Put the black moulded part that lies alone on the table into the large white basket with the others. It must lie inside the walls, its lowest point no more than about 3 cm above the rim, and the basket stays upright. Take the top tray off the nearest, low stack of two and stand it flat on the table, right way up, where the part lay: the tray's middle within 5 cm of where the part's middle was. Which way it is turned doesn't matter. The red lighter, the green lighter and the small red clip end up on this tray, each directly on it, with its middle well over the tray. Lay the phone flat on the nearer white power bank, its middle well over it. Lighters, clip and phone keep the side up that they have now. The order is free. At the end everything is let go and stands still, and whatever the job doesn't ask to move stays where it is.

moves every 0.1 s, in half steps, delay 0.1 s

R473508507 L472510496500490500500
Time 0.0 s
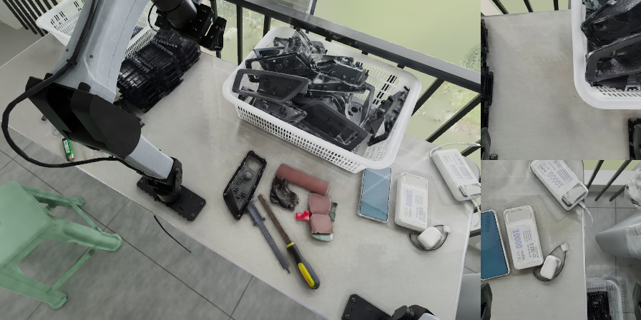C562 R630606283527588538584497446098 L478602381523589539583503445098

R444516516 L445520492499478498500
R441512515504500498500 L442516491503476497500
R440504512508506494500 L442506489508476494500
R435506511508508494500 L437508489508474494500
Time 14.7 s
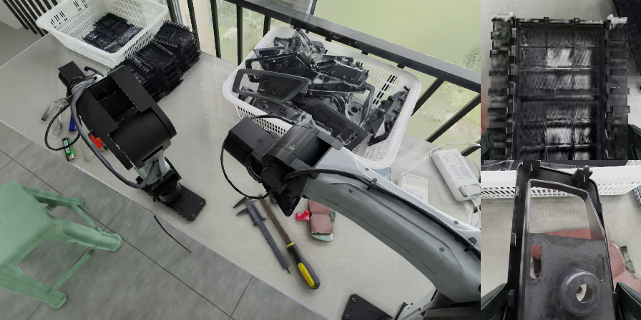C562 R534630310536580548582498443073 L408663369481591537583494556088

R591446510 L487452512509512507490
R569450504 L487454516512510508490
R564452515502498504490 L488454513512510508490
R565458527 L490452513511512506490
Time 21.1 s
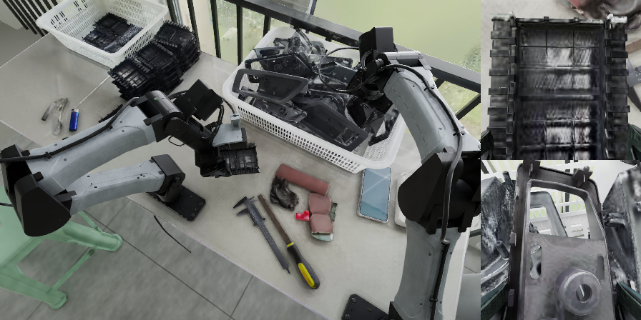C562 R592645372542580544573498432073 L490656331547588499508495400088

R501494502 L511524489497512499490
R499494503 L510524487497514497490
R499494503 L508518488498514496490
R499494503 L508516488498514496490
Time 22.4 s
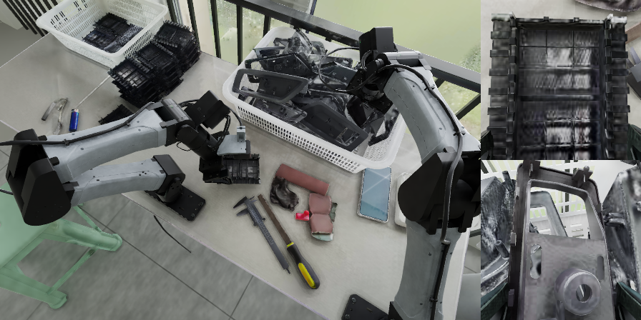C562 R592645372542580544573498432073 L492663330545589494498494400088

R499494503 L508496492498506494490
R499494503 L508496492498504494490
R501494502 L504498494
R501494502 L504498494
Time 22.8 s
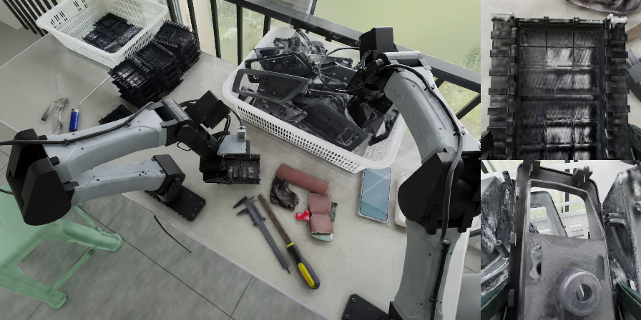C562 R592645372542580544573498432073 L492663330546589494497494400088

R501494502 L504498494
R501494502 L504498494
R501494502 L504498494
R501494502 L504498494
R499494503 L504498494
R499494503 L504498494
R501494502 L502498495
R501494502
R501494502
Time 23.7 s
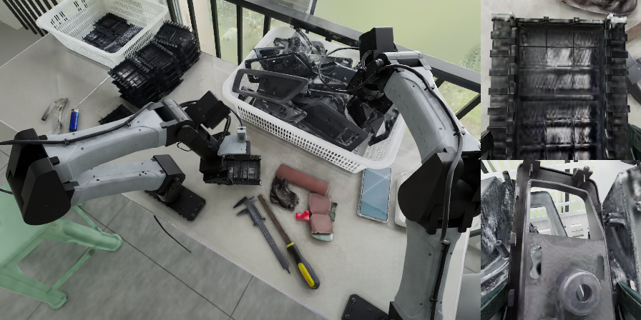C562 R592645372542580544573498432073 L492663330546588492496493400088

R499494503
R499494503
R499494503
R501494502
R501494502
R499496503
R499494503 L500510500
R499494503 L503516501
R499494503 L503518501
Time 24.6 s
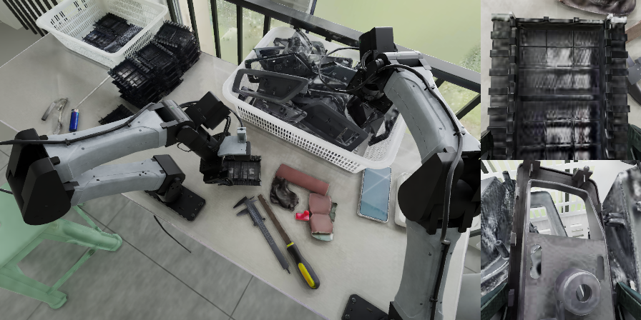C562 R592645372542580544573498432072 L493664330547588492496493400088

R499494503 L503516501
R499494503 L502518499
R499494503 L500520500
R501494502 L500516500
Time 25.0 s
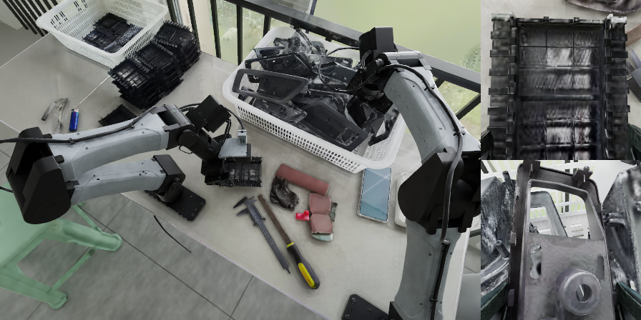C562 R592645372542580544573498432072 L493667330548588493496494400088

R501494502 L500510500
R501494502 L500504500
R499496503
R501494502
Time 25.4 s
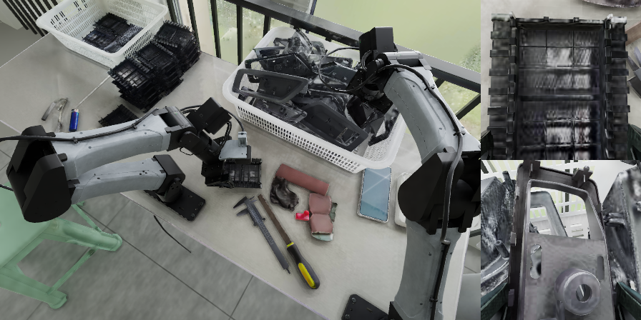C562 R592645372542580544573498432072 L493668330547588492495494400088

R499494503
R501496502
R501494502
R499496503
R501496502
R501494502
R499494503
R501496502
R501496502
R498496501
R500496500
R500496500
hold
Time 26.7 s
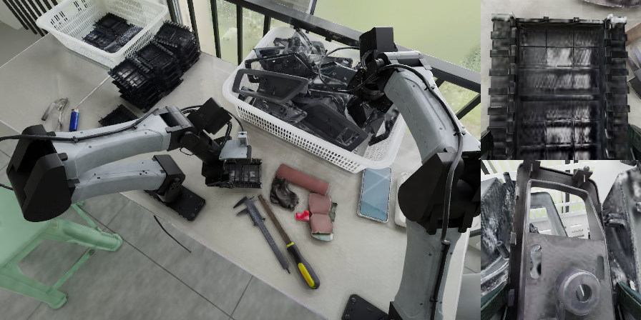C562 R592645372542579544573499432072 L493668330547588492496493400088

hold
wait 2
R500510500 L503508501
R500520500 L503516501
R502532495496502500490 L502524499500502500490
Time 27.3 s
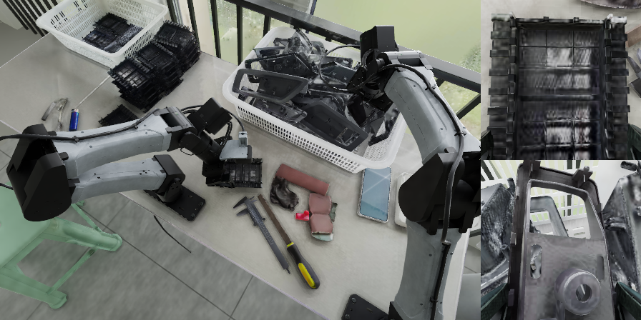C562 R592644373542578546573501432072 L494669330548588493496494400088

R503544490491502499490 L500524500
R503550492491502499490 L499516498
R503552492491500499490 L499506498
R503546490491502499490
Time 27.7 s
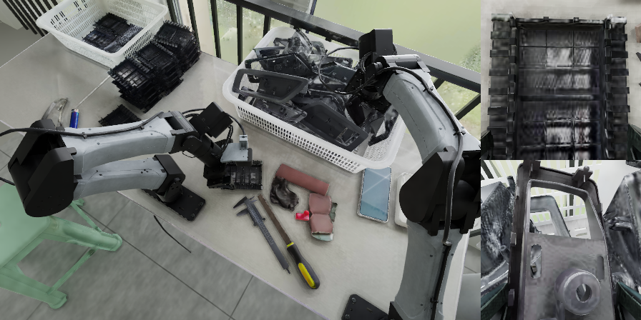C562 R592647373542578546573501432072 L494672330548588493496494400088

R503538490491500499490
R501530491494500500520 L499500498500502500514
R499530492492500501520 L499500498500502500511
R500526489491500499517 L499500498500500500510
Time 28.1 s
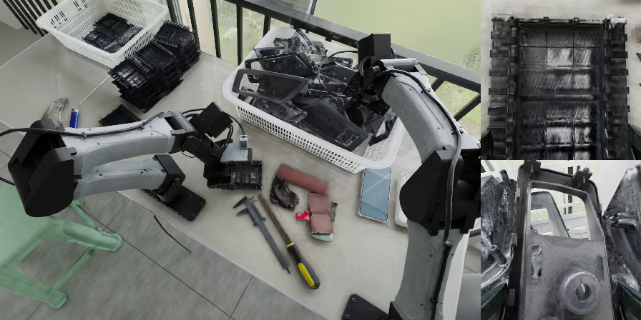C562 R593649373542578546573500432091 L494672330548588493496494400097

R501522491494500500500
R501522491493500499500
R501524491491500499500
R501500491491500499500 L504476500
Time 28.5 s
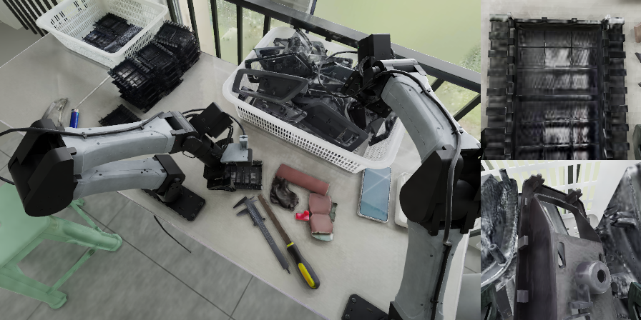C562 R593649373542578546573500432091 L494672330547588492495494400098

R501476491493500499500 L508452503
R500452500 L518418517503488501500
R499448503 L532388535507476497500
R498460494 L520400559507466497500
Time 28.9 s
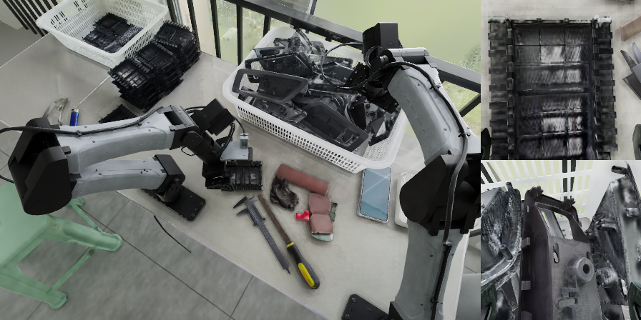C562 R593637371542578546573500432091 L494665330544590492498492400098

R498482490493496499500 L504424578506460500500
R496508484487496499500 L494444580505462502500
R493510462488492498500 L481458579505466502492
R490502444493490499500 L467466578505466502492
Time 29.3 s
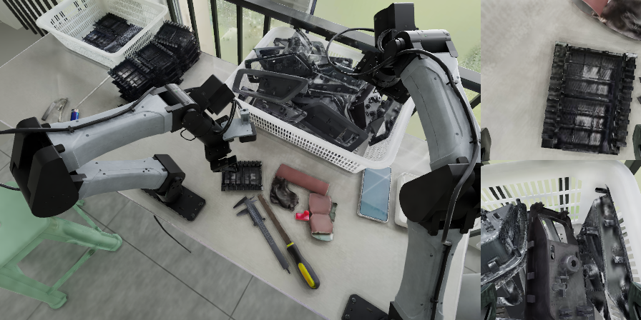C562 R593630369542578547574501433091 L493657340542591501519492402094

R487502417491488499500 L458472578505468502500
R486500441494490500500 L475474556506482500500
R484510440493490499500 L469474550506484500500
R481530432491490499500 L457472552507482501500
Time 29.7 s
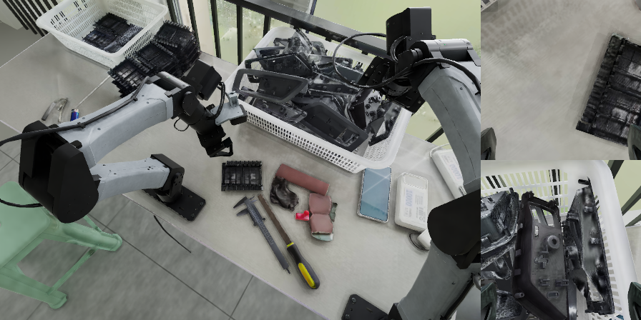C562 R593624358540577550576502436091 L487656348539592508536492407090

R480540413487488499500 L447470561507476501500
R479528439489490500500 L466472544508486499500
R478524440491488499500 L462472539506486500492
R477534434491488499500 L450472542504482500492
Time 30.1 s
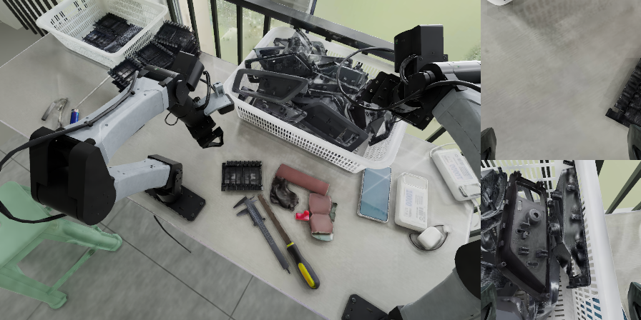C562 R592625346539577551578501438091 L478656354535593513550493413086

R474540416488486498500 L439472551507476501500
R478532442491488499500 L460474538508488499500
R478532442491488499500 L456474529506488500494
R479540433490488497500 L443474525504482500494
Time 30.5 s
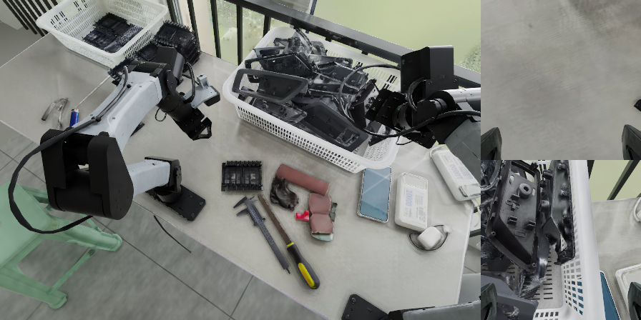C562 R591625335537576553581501441091 L469655359531594517561494421080

R476546415488486498500 L430472531505476502500
R479536444491488499500 L452474526507486501500
R481536443491488499500 L450474521507488501495
R480548435488488498500 L438474517505482502495
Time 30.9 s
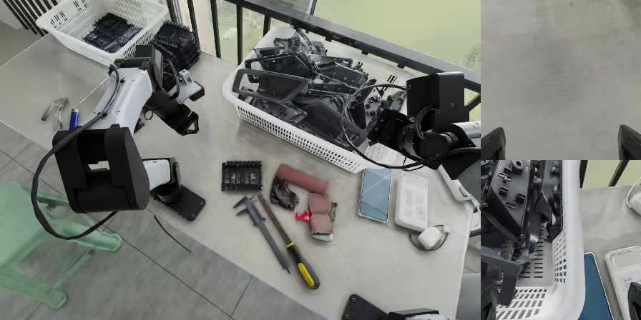C562 R590626324535576555584501445091 L460654361527594520572494431075

R477554417487486499500 L423474519506476504500
R481542443489488500500 L449476517508486503500
R484546444491488499500 L446476511506486504500
R482558436488488498500 L434476508503482503500
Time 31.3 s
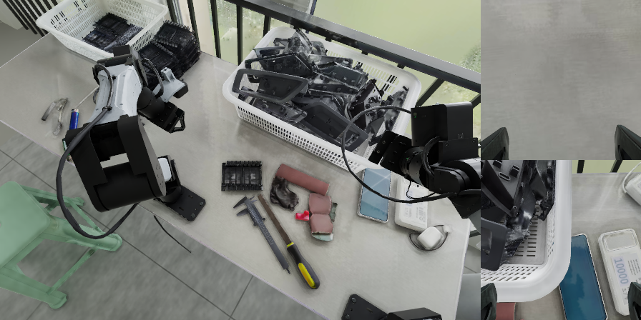C562 R588628313532575557586502449091 L450654361523595522581494442073

R480566420486486497500 L417476508502476506500
R484550446488490498500 L441478509504486505500
R487560451488490498506 L440478505505486507493
R489580446486488497506 L430478503503482507493
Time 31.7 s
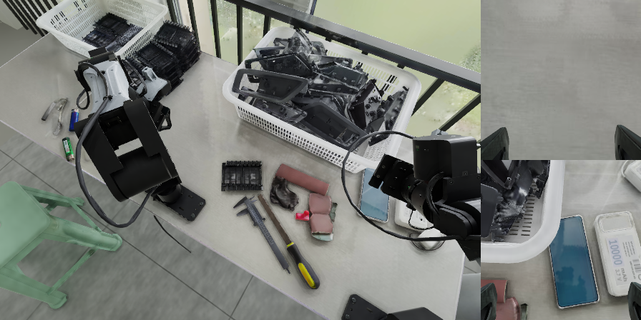C562 R587632303530575559588502453094 L440653361519595524588495453069

R488592434486486497500 L414476501503476507500
R489598448488486496500 L410478498500474506500
R491606463488486496500 L409478494499474507500
R493616468486486497500 L408480492499472507500
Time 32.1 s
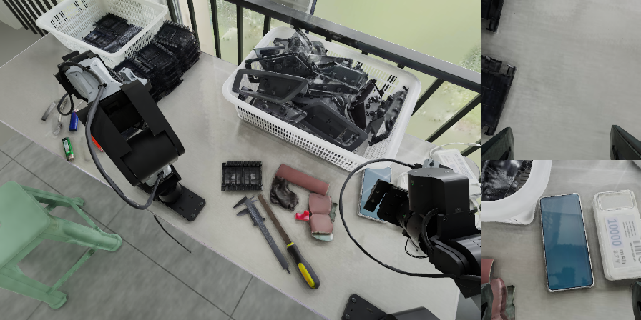C562 R587643295528574562590502457097 L427653360513596525595495470066

R496616480483484496500 L405480489499472509494
R500610494484484498500 L404480488499470507494
R503604501481486497500 L407480489499472507500
R504602498479488496500 L405482489497472508500
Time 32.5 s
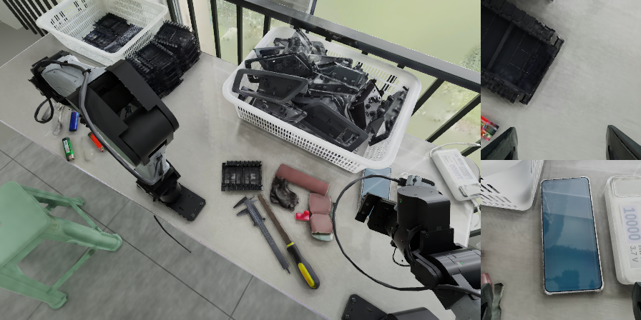C562 R587655296524572565593503462097 L415652357509597524599494488061

R501594497480492498500 L400482489497470510500
R501584497480494498500 L400484489497468510500
R500568489480496499500 L400486487497466508494
R501556482480496499500 L399488485496464506494
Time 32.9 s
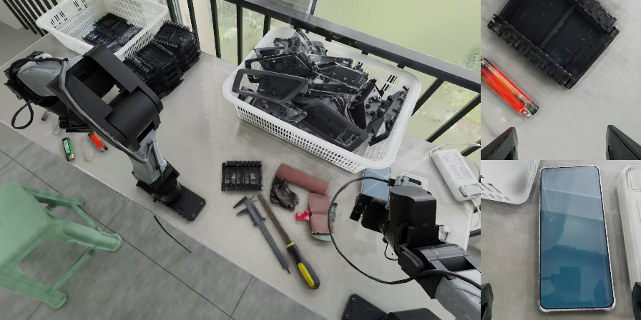C562 R588662299523573564593501464097 L403653355504597522600496501059

R501544480482496499500 L401488485496464506500
R499542481485498500500 L401494485496462506495
R498542479485498500500 L398498483496460506495
R498542479485498500500 L400500483496462506500
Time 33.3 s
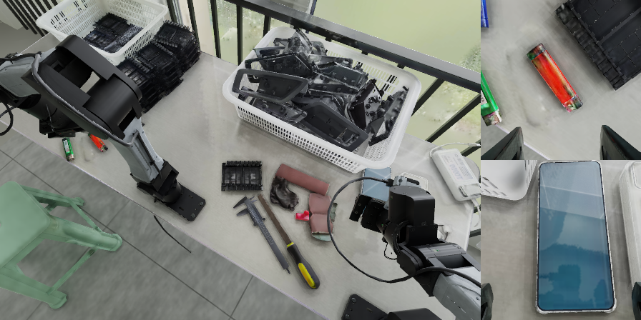C562 R588663299523574564594501465097 L390654353500598519598496519052

R498542479485498500500 L410510485496462506495
R497540482485498500500 L422516489498466505495
R497540482485498500500 L435520488497468503500
R497538482485498500500 L443514489497472503500
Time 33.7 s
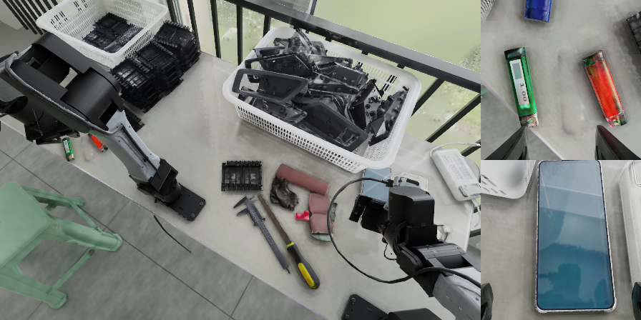C562 R588664299523574564594501465097 L378659351496599516593497537047

R497538482485498500500 L455502490498480505500
R497538482485498500500 L463500494500486504500
R497538482485498500500 L468504496500490506500
R497538482485498500500 L471506497500492506500
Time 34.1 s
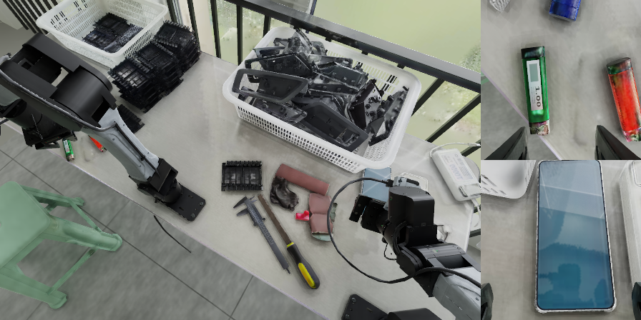C562 R588664299523574563594500465097 L375662351495599514590498543046

R498534484487498501500 L476508495500494504500
R497522488491498499500 L484514493
R498512494 L488518492
R498506496 L492522490
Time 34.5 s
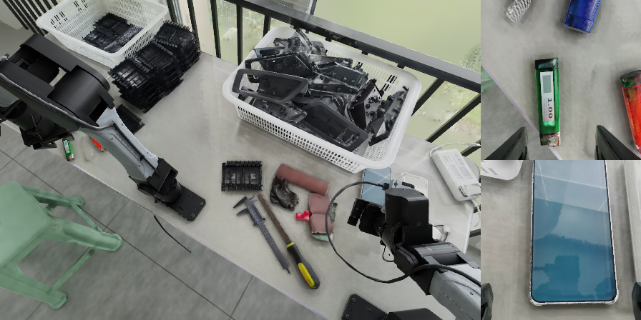C562 R588667297523577560594499466097 L372663352492598515590501544046

R500506496 L496520491
R500506496 L498516490
R498506496 L498510490
R498506496 L496508491
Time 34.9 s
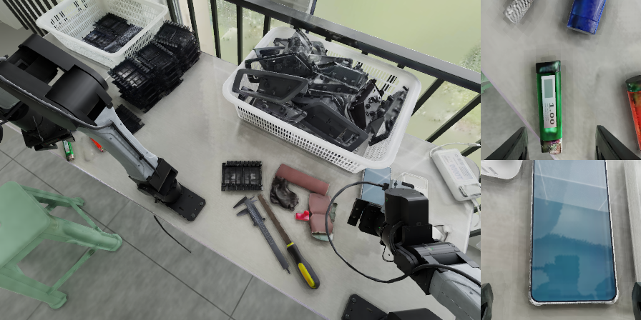C562 R588667297523577560594499466097 L372665352492599515590500544046

R500506496 L496506491
R500506496 L496506491
R498506496 L496506491
R498506496 L496506491
R500506496 L496506491
R500506496 L496506491
R500506496 L496506491
R498506496 L497502493
R498506496 L498500496
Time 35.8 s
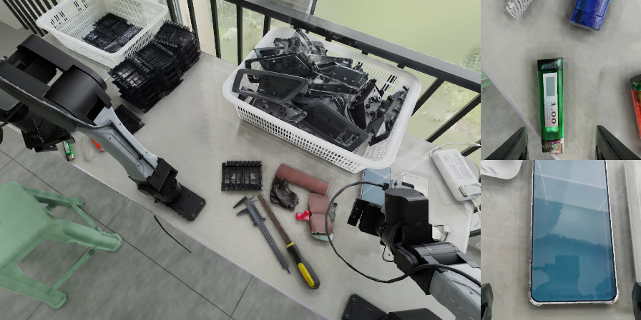C562 R588667297523577560594499466097 L372666351493599514589500545046

R498506496 L497500499
R501506497
R501506497
R500506496
R498506496
R498506496
R498506496
R500506496
R501506497
R501506497
R498506496
R498504496
R501504497
R506516500 L491516499
R510526503496498500500 L487530501502502499500
R509526501 L491530499
R507522501 L498530501
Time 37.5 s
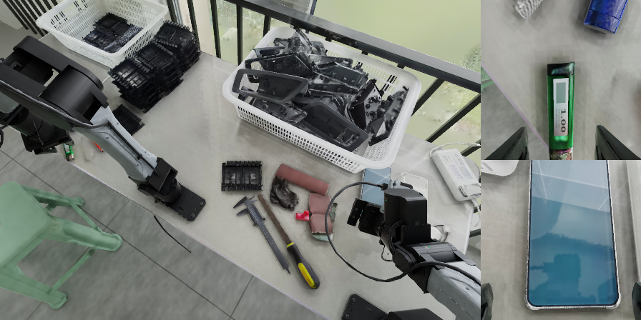C562 R589670297523578558594498466097 L370669351493599514589500547046

R504518505 L502528504
R503518503 L505528502
R503520501 L513524499
R503520503 L513516499
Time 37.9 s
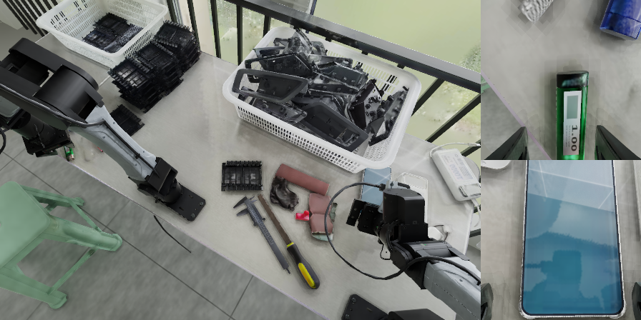C562 R589672298522578559594498467097 L368672351492599514588501547046

R505520502 L512510502
R504522500 L512508502
R504522500 L512508502
R504516500 L512508502
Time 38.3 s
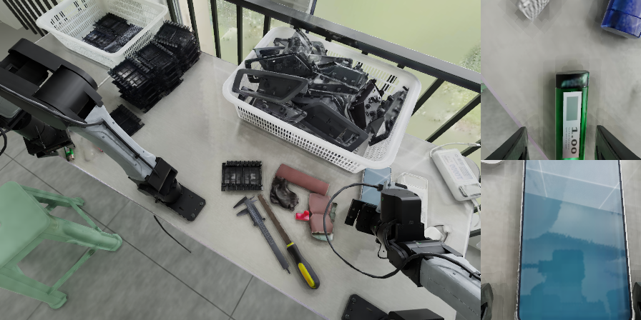C562 R589675299522578559594498467097 L368673351492599514588501547046

R504510498 L512508502
R505508496 L512508502
R504508494 L510508503
R504508494 L507504501
